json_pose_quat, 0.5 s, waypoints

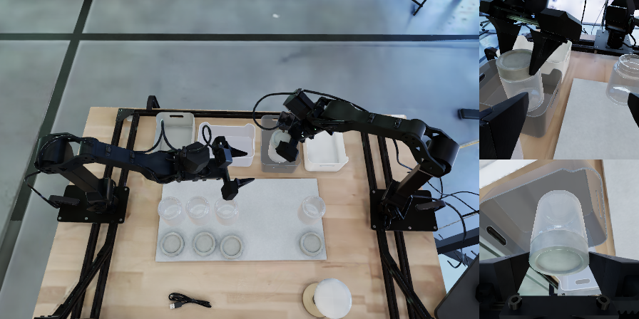R 195 -108 137, 17 45 -88, -93 37 0, 72. L 74 4 190, 24 -91 -34, -97 -26 -1, 79. Camera -301 17 1019, 43 1 -90, 3 -100 0
{"right": {"position": [0.195, -0.108, 0.137], "rotation": [0.204, -0.545, 0.801, 0.140], "gripper": 0.072}, "left": {"position": [0.074, 0.004, 0.190], "rotation": [0.347, 0.649, -0.500, 0.456], "gripper": 0.079}}

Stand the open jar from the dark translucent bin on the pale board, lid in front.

{"right": {"position": [0.165, -0.109, 0.207], "rotation": [0.216, -0.483, 0.839, 0.126], "gripper": 0.058}, "left": {"position": [0.076, -0.018, 0.169], "rotation": [0.397, 0.585, -0.574, 0.414], "gripper": 0.080}}
